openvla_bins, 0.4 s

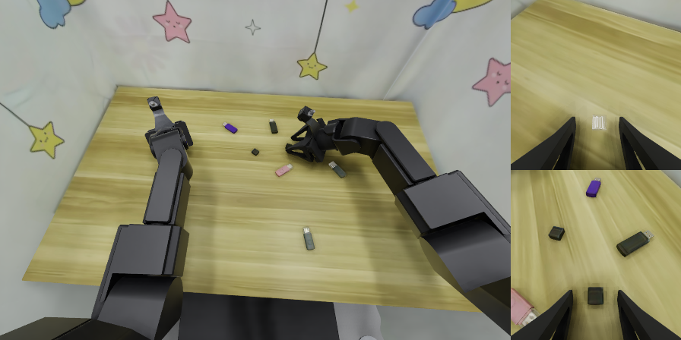R 105 -73 643, -72 5 69, 38 -81 45, 44. L -246 -104 656, -33 -30 89, 91 -35 22, 44. Base. Camera 547, 1 -48 -88

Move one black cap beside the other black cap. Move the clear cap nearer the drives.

128 131 134 129 126 124 114 128 131 134 130 128 127 114 128 128 128
